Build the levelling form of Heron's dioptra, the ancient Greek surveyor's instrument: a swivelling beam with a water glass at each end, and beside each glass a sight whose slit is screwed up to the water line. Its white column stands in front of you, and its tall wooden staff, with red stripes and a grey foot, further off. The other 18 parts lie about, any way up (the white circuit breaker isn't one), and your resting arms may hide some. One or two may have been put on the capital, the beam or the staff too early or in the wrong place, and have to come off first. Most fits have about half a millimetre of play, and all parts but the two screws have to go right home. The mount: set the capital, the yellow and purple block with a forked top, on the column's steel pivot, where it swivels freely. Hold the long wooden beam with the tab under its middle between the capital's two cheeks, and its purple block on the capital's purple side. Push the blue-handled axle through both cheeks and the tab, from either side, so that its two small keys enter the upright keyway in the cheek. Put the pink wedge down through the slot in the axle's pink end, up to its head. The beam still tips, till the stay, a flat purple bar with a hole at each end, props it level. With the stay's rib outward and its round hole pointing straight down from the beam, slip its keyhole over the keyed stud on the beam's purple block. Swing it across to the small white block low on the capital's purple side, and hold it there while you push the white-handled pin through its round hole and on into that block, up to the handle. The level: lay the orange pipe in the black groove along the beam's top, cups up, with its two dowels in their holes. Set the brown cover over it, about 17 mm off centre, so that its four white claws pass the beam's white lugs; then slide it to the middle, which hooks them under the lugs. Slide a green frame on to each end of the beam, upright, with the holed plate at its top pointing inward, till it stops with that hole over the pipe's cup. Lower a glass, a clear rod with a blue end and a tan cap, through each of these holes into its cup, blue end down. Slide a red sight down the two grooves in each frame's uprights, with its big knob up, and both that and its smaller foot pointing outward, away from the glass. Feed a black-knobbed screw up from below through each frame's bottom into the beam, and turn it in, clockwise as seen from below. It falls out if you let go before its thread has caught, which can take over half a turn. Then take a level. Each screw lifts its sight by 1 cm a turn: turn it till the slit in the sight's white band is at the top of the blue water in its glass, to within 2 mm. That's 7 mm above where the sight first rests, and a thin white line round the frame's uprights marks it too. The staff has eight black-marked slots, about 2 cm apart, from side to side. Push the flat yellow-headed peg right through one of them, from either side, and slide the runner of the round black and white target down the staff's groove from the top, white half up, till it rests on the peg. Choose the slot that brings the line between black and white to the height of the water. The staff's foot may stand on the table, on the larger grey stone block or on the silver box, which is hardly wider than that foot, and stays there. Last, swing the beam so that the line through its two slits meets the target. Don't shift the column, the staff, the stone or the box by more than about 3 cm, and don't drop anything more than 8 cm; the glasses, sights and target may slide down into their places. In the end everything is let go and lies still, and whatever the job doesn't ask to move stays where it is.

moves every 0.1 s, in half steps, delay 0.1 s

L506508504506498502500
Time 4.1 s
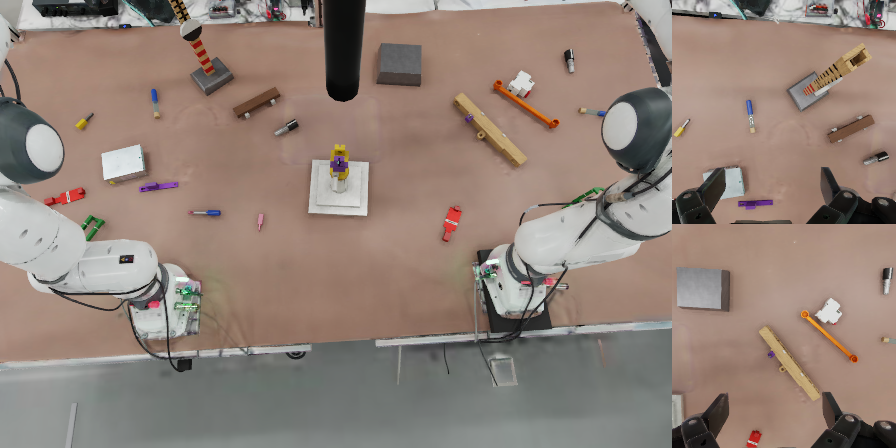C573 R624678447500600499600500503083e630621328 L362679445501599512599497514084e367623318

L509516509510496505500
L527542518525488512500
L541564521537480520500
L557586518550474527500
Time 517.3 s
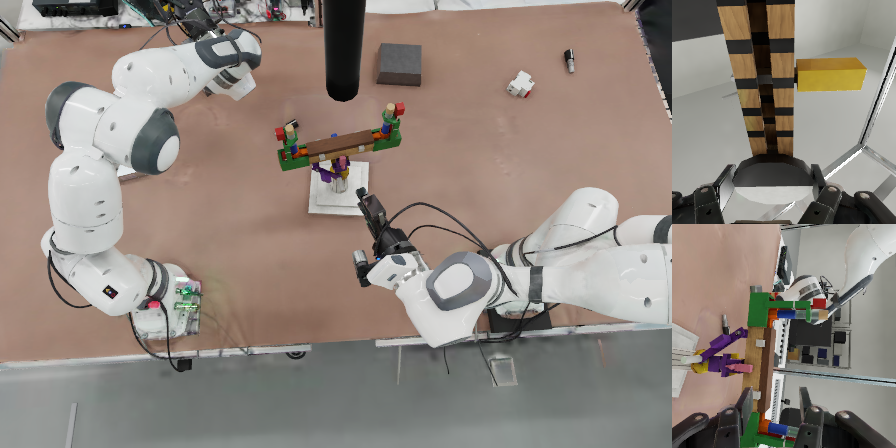C573 R513694328458525587485403520044e649625275 L385683479446450567423499437068e401646340

L498512500
L498508502
L498508502
L498508502
L500508502
L498508502
L498508502
L500506502
L500506502
L500506502
L500506502
L498510500
L498512500
L498512500
L498512500
L498512500
L498512500
L498512500
L500512500
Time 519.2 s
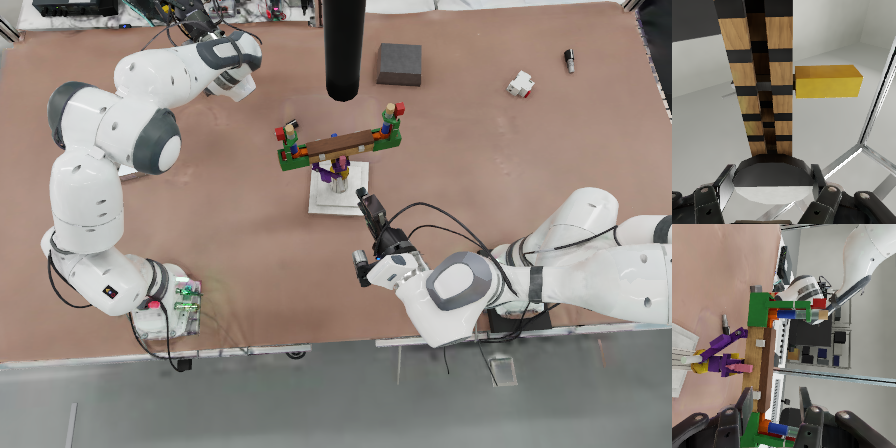C573 R513694328458525587485403520044e649625275 L384685479446449567423499437068e402646340

L500508500
hold
L500494500
L500492500
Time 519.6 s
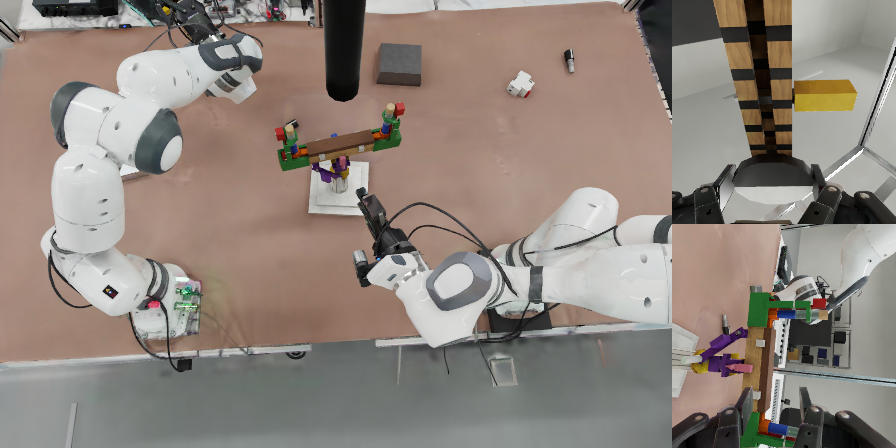C573 R513694328458525587485403520044e649625275 L384687479446450568423498437068e402647341

L500492500
L500492500
L500492500
L500492500
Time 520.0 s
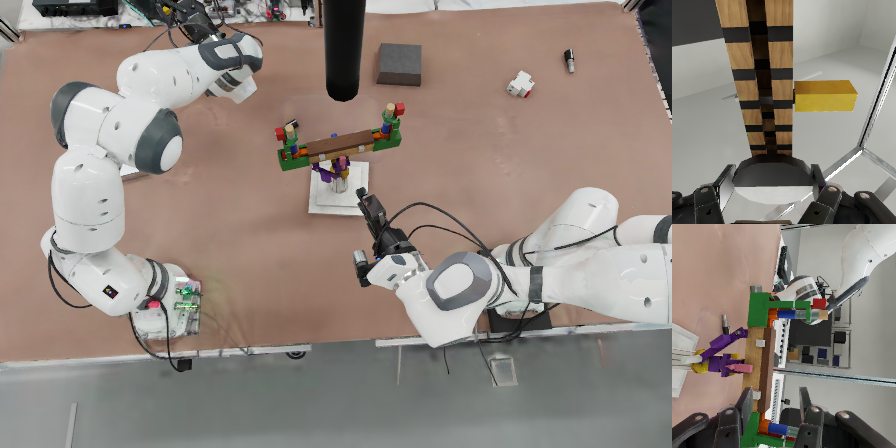C573 R513694328458525587485403520044e649625275 L384687479445451567423499437068e402647341

L500492500
L500492500
L500502500
L500514500
L500524500
L500536500
L500546500
L500556500
L500560500
L500558500
L500546500
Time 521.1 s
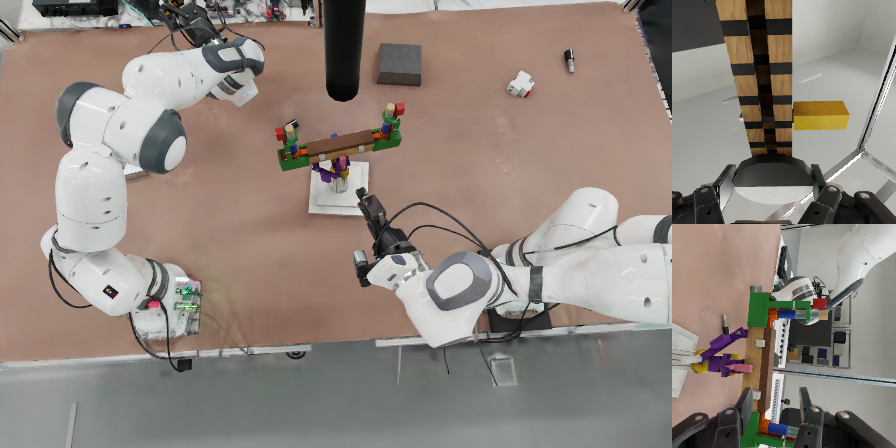C573 R513694328458525587485403520044e649625275 L384693479445451568423499436068e403649342

L500534500
L500524500
L500520500
L500518500
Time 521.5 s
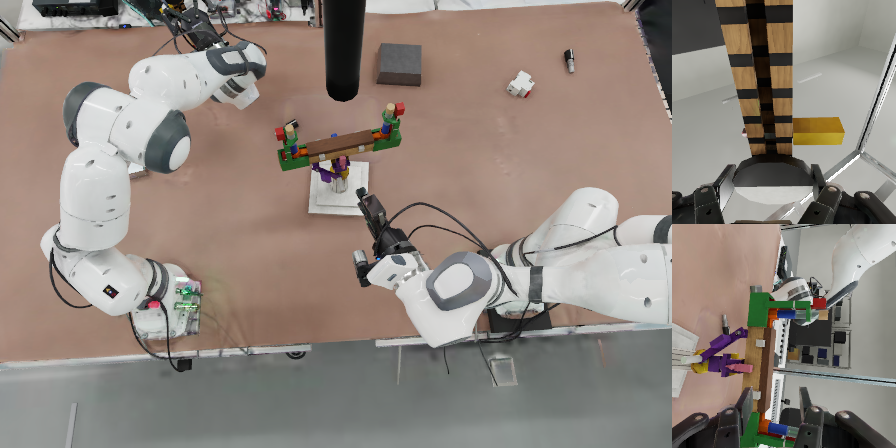C573 R513694328458525587485403520044e649625275 L384695479445451567423499436068e404651344

L500514500
L500506500
hold
hold
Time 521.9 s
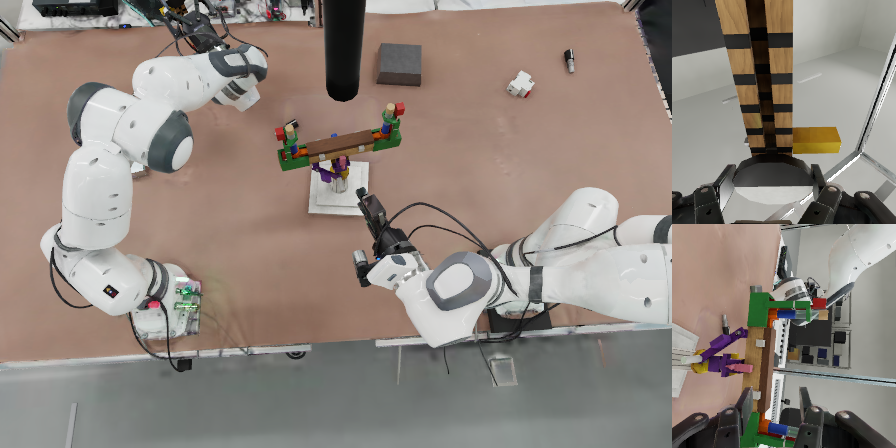C573 R513694328458525587485403520044e649625275 L384697479445450567423499436068e404653345

L500496500
L500496500
L500496500
L500496500
L500496500
L500496500
L500496500
L500496500
L500496500500498500516
L500496500500498500516
L500496500500498500516
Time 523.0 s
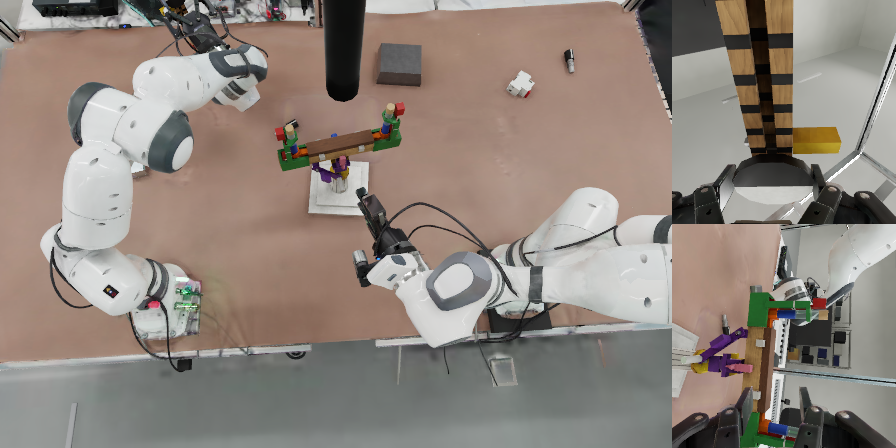C573 R513694328458525587485403520044e649625275 L384697479445450567423499436070e404653345

L500496500500498500512
hold
L500506494
L500506494
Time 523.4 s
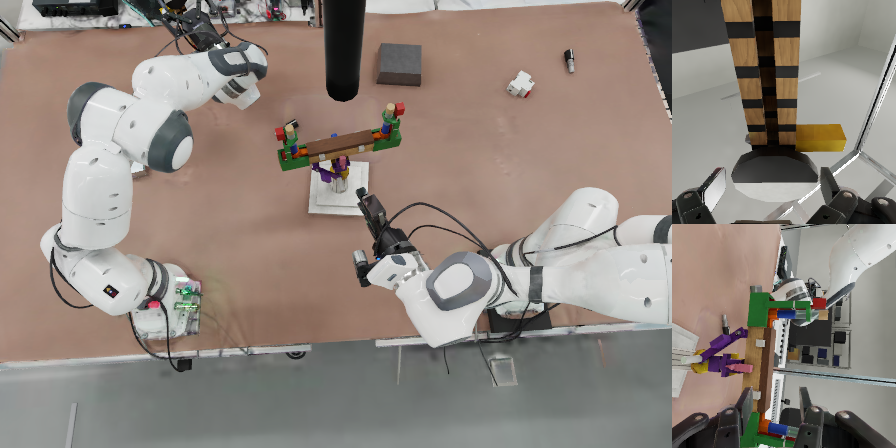C573 R513694328458525587485403520044e649625275 L384696480445450567423500436084e404653345

L498506494
L498504496
L498502496
L498500496
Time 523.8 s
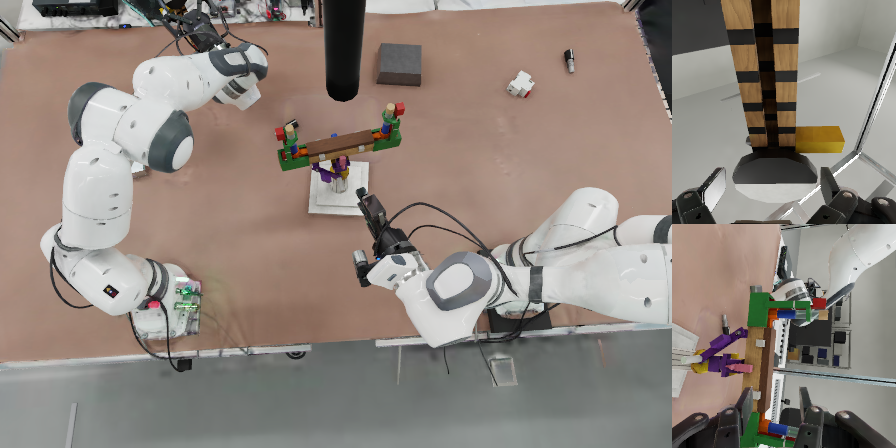C573 R513694328458525587485403520044e649625275 L384697480445450567423500436084e404653345

L500500496
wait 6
L500498496
L500496498
L500496498
L500496498
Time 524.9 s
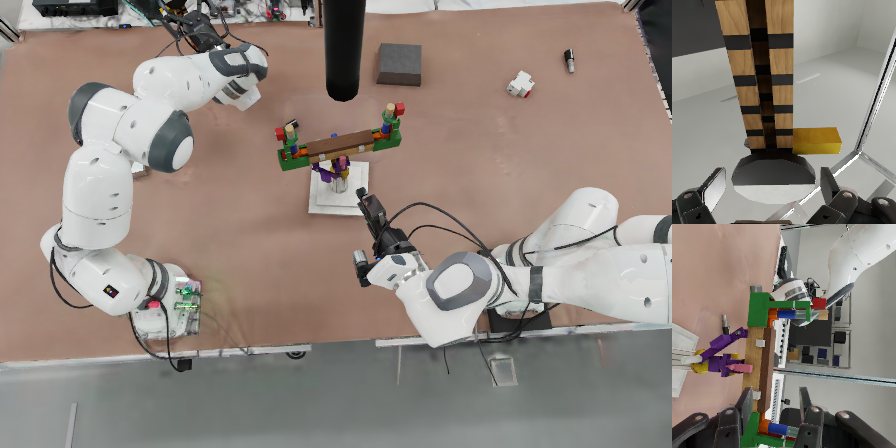C573 R513694328458525587485403520044e649625275 L384697479444451567424499436084e405653345

L500496498
L500496498
R499498512494504498524 L505500492
R496496526490508495524 L509504489
R492492562474520492523 L518516473
R488490591461530487511 L525526458500502500500
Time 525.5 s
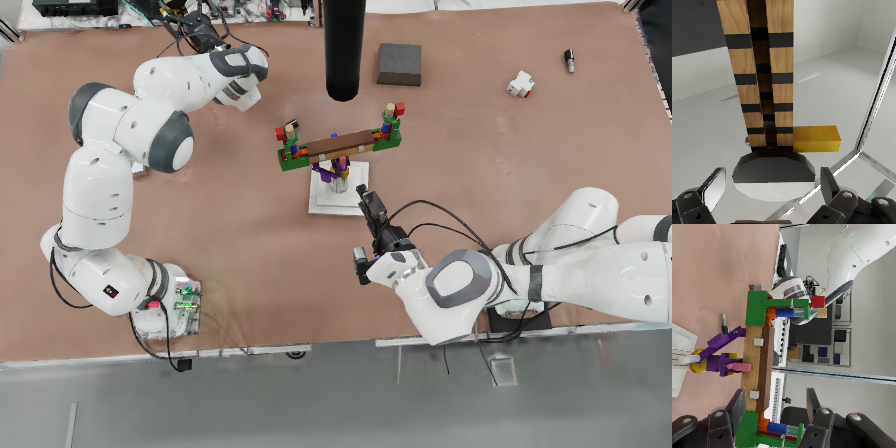C573 R514693330460526588486403522062e648625276 L385698479445450567424499435084e405653345

R478496625447538485500 L528544436498504500500
R469506644437542484500 L527556418496508500500
R464524656433542486500 L517566395494512500500
R462536660431542488500 L506572376490514499500
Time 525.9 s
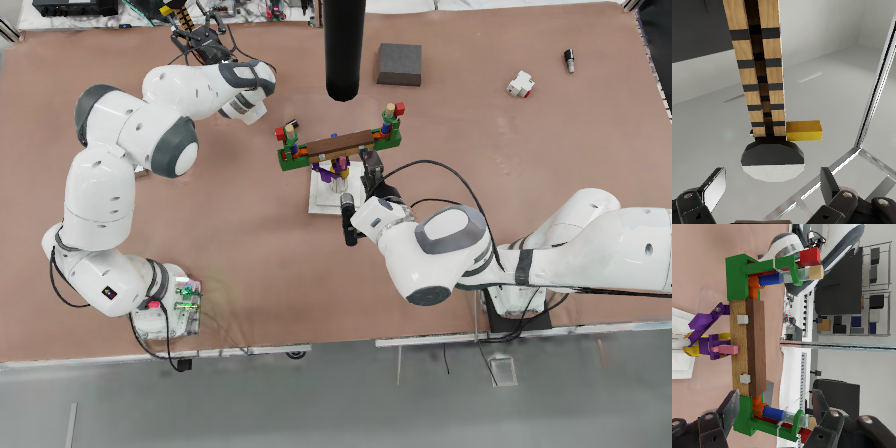C573 R515687348478546586489411545067e643622281 L390705470446450568423496436084e408653342

R468546660434540492500 L501572362488518499500
R474550659436540496500 L502568352486520501500
R484550655442538500500 L514560345486522501500
R492548652446536503500 L524552343484522501500
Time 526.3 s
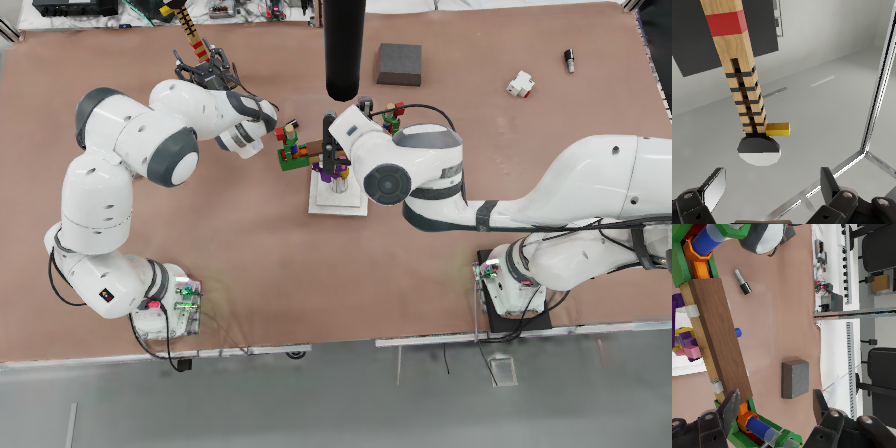C573 R513690375495570571502429570067e630619294 L391718451453453575419490443084e410649337

R504548649449534507500 L540542342484524501500
R513550645453534509500 L550534345484524503500
R525550642457532511500 L560526346486524503500
R531552640461530512500 L566522348486524503500
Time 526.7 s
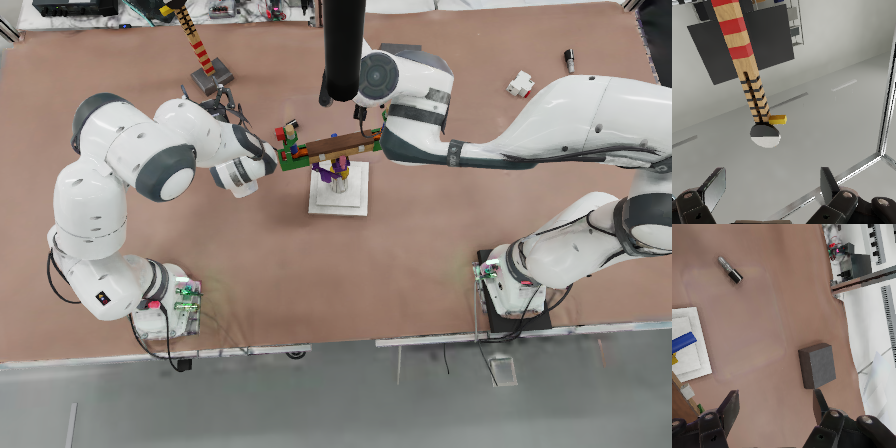C573 R517694399503584554521447582067e620619307 L398727428464459583414482453084e413644329

R539554639463530514500 L574516352486524505500
R543556637467528516500 L579512355486526505500
R552560632471528518500 L585506359488526505500
R558562628473526518500 L589502361488526507500
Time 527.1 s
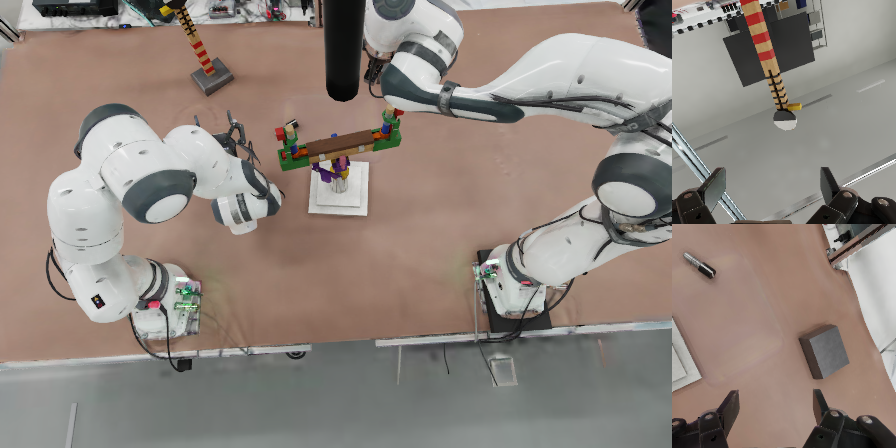C573 R529700424504592538542464583067e616621319 L412732402478465591409473467084e416641319

R568564621477524519500 L595498366487526509500
R575564617479524519500 L601496368489524511500
R581566613483524519500 L605490370489524511500
R585566610483524519500 L608488373489524511500
